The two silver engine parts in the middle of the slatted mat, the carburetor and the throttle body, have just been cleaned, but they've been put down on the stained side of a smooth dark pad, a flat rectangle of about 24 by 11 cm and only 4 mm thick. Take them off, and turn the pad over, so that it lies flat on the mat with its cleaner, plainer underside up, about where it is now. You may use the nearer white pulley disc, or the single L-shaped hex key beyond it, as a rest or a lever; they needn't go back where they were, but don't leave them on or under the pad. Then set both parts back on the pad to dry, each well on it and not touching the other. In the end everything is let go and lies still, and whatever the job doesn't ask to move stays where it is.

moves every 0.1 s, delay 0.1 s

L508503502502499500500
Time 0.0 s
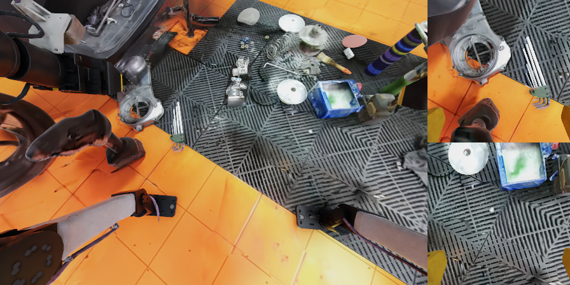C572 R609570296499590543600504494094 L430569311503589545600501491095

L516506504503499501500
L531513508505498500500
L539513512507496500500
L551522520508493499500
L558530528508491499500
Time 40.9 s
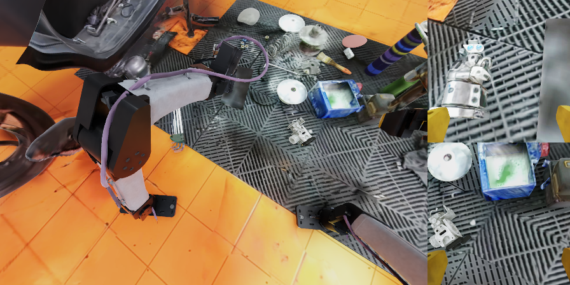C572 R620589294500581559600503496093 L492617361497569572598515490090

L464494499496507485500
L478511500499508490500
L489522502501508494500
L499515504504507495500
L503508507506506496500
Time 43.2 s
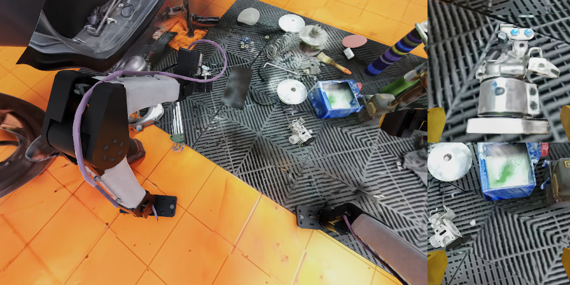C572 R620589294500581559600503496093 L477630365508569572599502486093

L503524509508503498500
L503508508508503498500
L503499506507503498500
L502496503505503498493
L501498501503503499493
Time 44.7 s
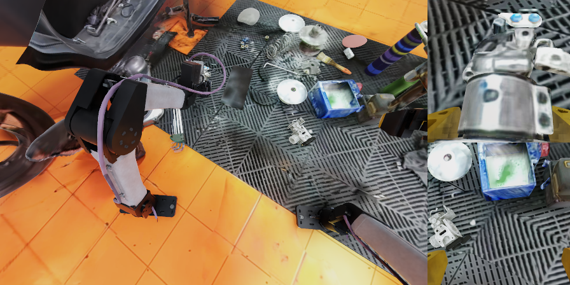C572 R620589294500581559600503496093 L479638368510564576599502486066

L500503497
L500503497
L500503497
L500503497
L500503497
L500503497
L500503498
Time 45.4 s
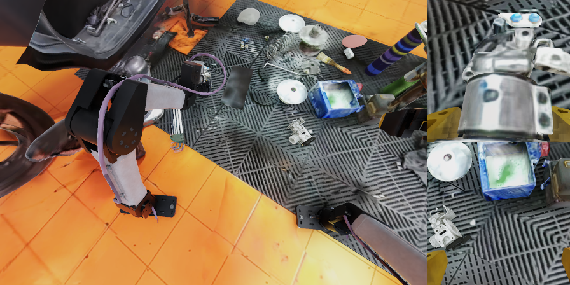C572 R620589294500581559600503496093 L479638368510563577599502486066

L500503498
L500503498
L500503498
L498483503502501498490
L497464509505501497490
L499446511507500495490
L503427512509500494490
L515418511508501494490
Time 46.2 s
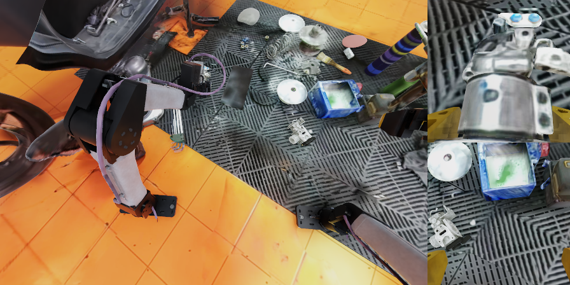C572 R620589294500581559600503496093 L478638367509566575599502486066

L528408511509503494490
L552415519511505493490
L573428522511506494490
L583437525511506493490
L582452525509505494490
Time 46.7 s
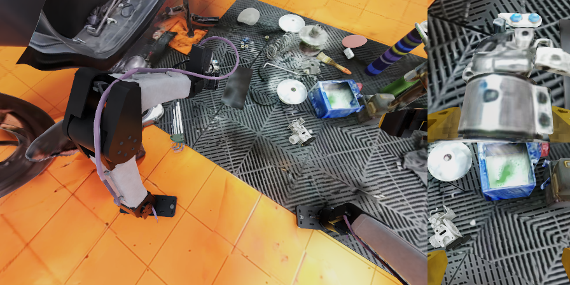C572 R620589294500581559600503496093 L492626369514568572598501481066

L567466521507503495490
L555471520507501496490
L544470523510499495490
L538465527513498493490
L529463527515497492490
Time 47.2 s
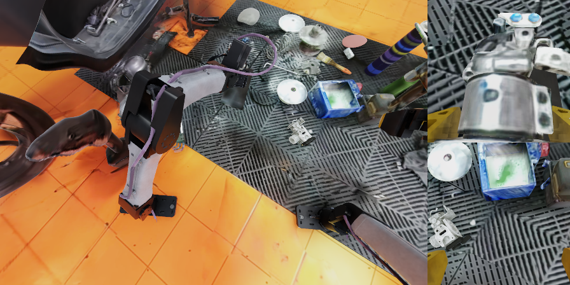C572 R620589294500581559600503496093 L521630372520569569596500472066

L524463526516497492490
L515466522514497493490
L511469520514498493490
L511467518513499493490
L510467519513499493490
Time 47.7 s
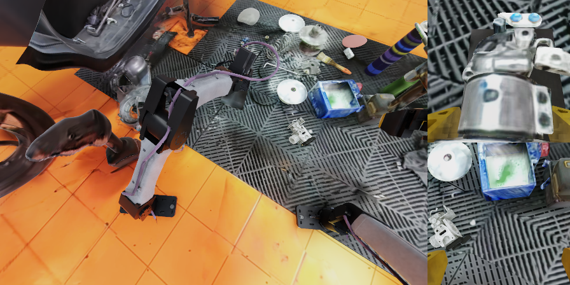C572 R620589294500581559600503496093 L523636374518569570596502473066

L508473517512499494490
L507478516511499495490
L506484513509500496490
L504490511507500498490
L502497508505500499490
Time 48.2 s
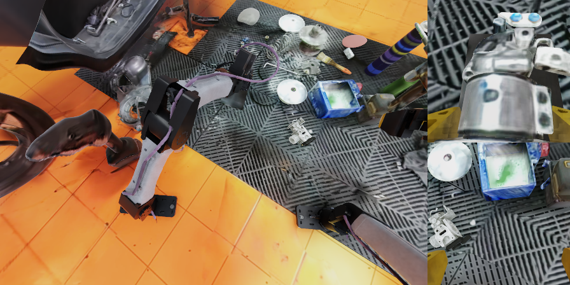C572 R620589294500581559600503496093 L523637375519567571596501474066

L501504505503500500490
L500509503501501501490
L499513501500501501490
L503509503502501500528
L506504505504500498528
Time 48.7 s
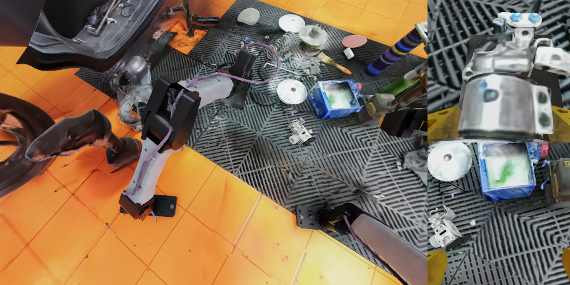C572 R620589294500581559600503496093 L524637375518567572597502474067

L506504504503501498525
L503500503
L502495504
L502494504
L501495503
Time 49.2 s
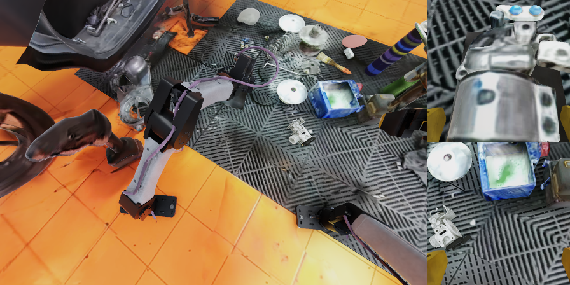C572 R620589294500581559600503496093 L524639375518565573597502474093

L501495503
L501495502
L501496502
L501496502
L501496502
L501496502
L501496502
L501496502
L501496502
L501497502
L501496502
L501496502
L501496501
L501497501
L501497501
L501497502
L500497501
L501497501
L500480499504500499500
L500462496506500498500
L497446491507500498500
L497423488509500497500
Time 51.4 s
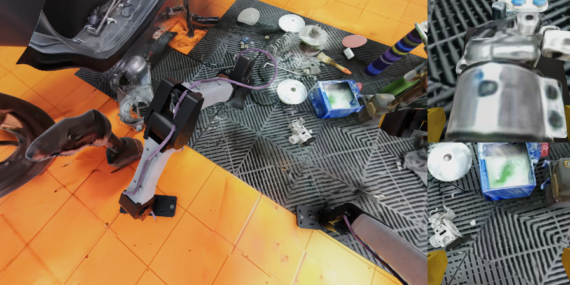C572 R620589294500581559600503496093 L523641374518566573597502475093

L511412474508506496500
L523416459505512497500
L536441441500518501492
L544467428495523504492
L546486422492525506490
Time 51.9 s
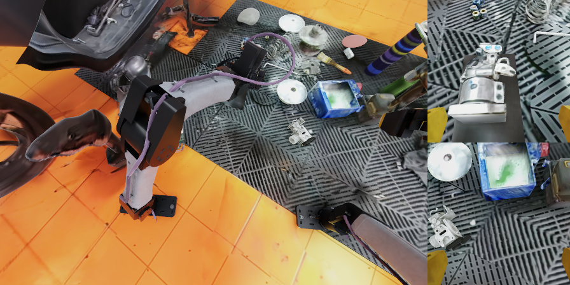C572 R620589294500581559600503496093 L531617362527560575594501465088

L545492421491526507494
L545486424493526506492
L546476427494526503494
L546482427494525504492
L546490427493525505494
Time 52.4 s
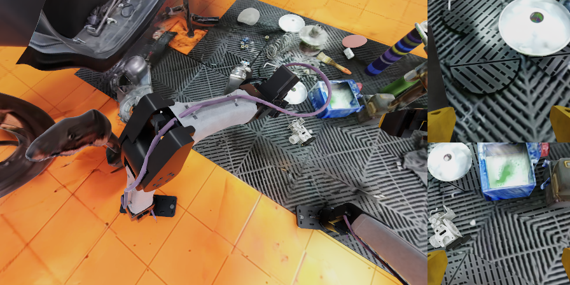C572 R620589294500581559600503496093 L553620330543572554576504435074

L544489432494523504493
L542492435494522503495
L537502446495517502495
L533511455496513501500
L522522470498507501500
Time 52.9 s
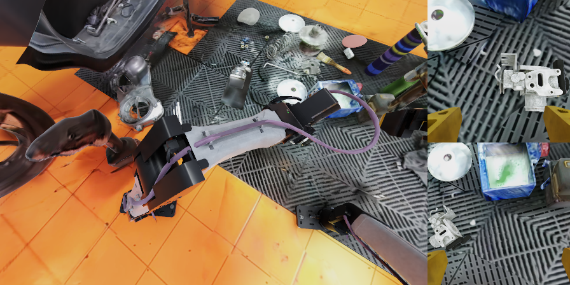C572 R620589294500581559600503496093 L570618307554575540558501419066

L515527481500503501500
L512519492
L509514497501500498500
L506507500
L504501501
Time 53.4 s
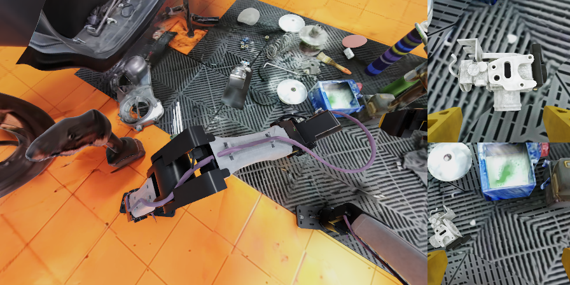C572 R620589294500581559600503496093 L575628300554576536554502416065

L503499500
hold
hold
hold
hold
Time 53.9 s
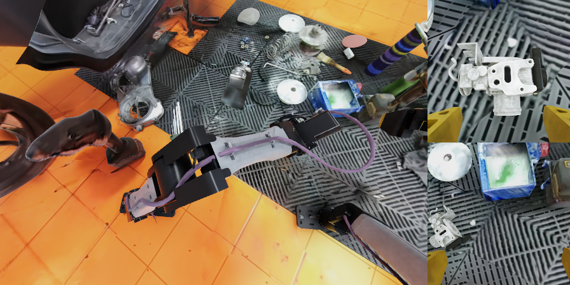C572 R620589294500581559600503496093 L576627301555575537554501416065

hold
hold
hold
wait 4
L502507500501500499500
L506515499501499498500
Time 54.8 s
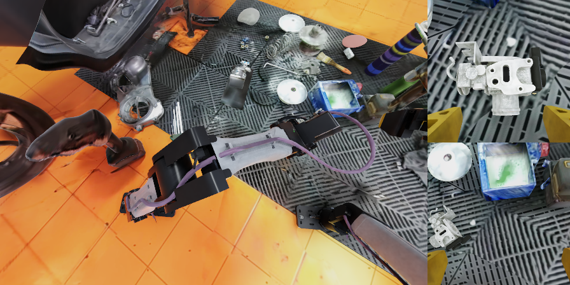C572 R620589294500581559600503496093 L576628300555575537554501416065

L508525500502499497500
L510531502503499496500
L509527504503499495500
L510520506503499494500
L509506506503500494500
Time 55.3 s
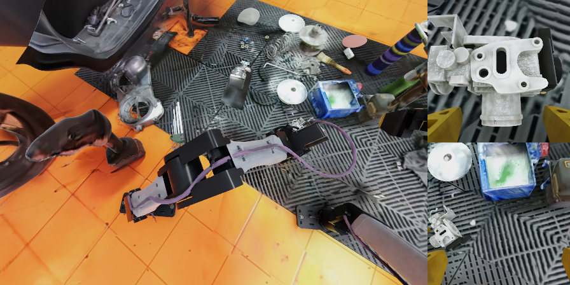C572 R620589294500581559600503496093 L577640300556574538555502416065

L508497505503500494500
L506494504502500495492
L504494503502500497492
L502496502501500498495
L501497502
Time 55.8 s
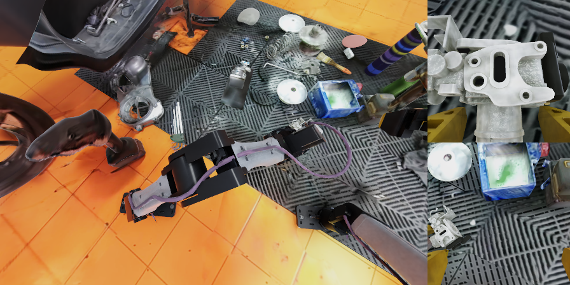C572 R620589294500581559600503496093 L579641301559570540555501417058

L500498501
L500498501
L500498501501500500460
L500497502501500499460
L500497502501500499461
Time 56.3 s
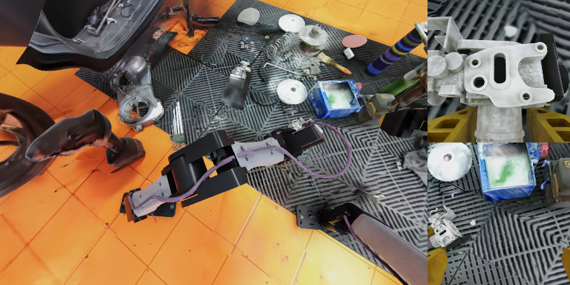C572 R620589294500581559600503496093 L579641301559570540555501417032

L500497501500500499469
L500497501500500499469
L500497500500501499469
L500497501
L500497501
L500497500
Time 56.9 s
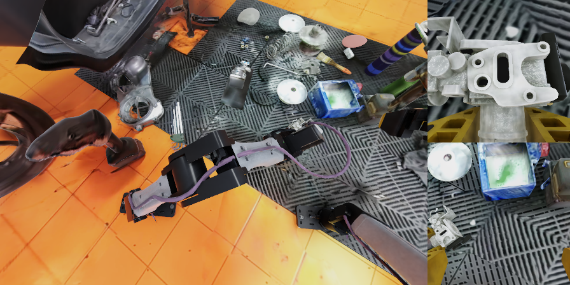C572 R620589294500581559600503496093 L579641301559570541556501417032

L500497500
L500497500
L500497501
L500497500
L500497500
L500497500
L504479502502500496490
L508461504503500492490
L510442504504500490490
L512423506505500488490
L498420512503497491490
L486416520503493492490
L472416536504487489490
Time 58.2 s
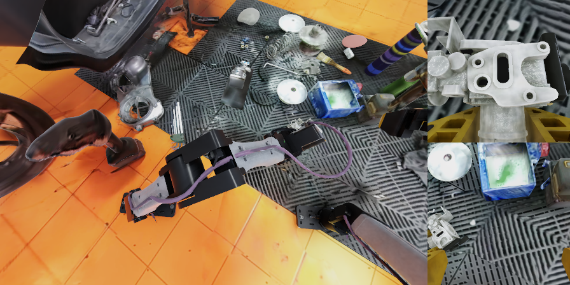C572 R620589294500581559600503496093 L576639300555574539556502417032

L459420553505480486490
L446433565506475486490
L441444569506472488490
L441449567507472488490
L444448564509473487490
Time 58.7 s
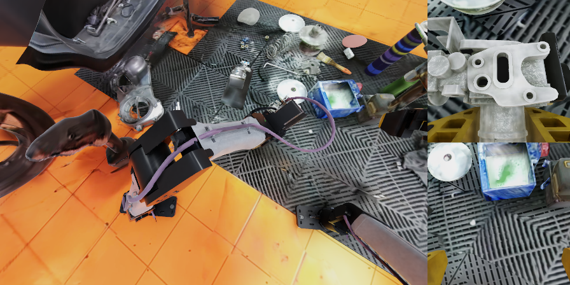C572 R620589294500581559600503496093 L551633320542575551577501436032

L448445561510474487490
L451442562512475486490
L457442560514478486490
L460446557514480487490
L469460550514485490490
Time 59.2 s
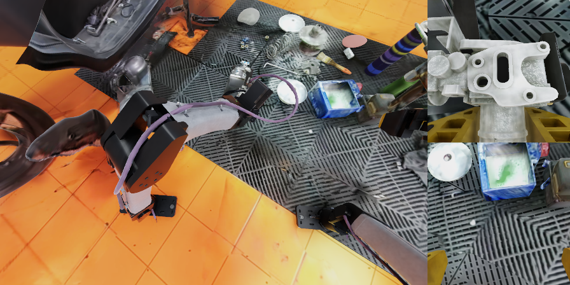C572 R620589294500581559600503496093 L529633336527575560591501458032

L477473544514489491490
L489477536514494491490
L497481530513497491490
L504482525512499492490
L508484520511500493490
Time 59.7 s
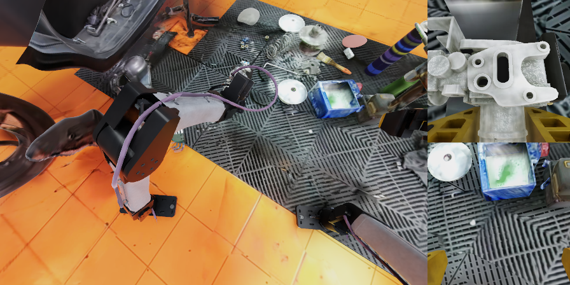C572 R620589294500581559600503496093 L518636347521572566595500469032

L509485517510501494490
L509486515509501495490
L507486515509500496490
L504487515509499496490
L504489514508500497490
